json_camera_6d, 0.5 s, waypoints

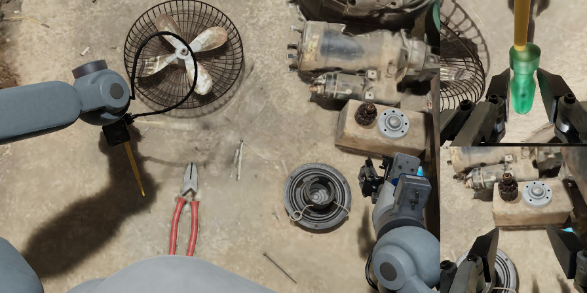R 305 30 1029, 14 -44 89, 98 18 -7, 50. L -246 -112 1200, -16 -11 98, -93 35 -11, 26. Camera 1203, 0 -32 -95
{"right": {"position": [0.305, 0.030, 1.029], "rotation": [0.135, -0.881, -0.454, 0.981, 0.183, -0.065], "gripper": 0.050}, "left": {"position": [-0.246, -0.112, 1.200], "rotation": [0.334, 0.930, 0.154, -0.929, 0.353, -0.111], "gripper": 0.026}}

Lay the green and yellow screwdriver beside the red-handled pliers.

{"right": {"position": [0.305, 0.033, 1.031], "rotation": [0.134, -0.884, -0.449, 0.981, 0.183, -0.068], "gripper": 0.050}, "left": {"position": [-0.155, 0.000, 1.180], "rotation": [-0.012, 0.991, 0.136, -1.000, -0.013, 0.004], "gripper": 0.010}}
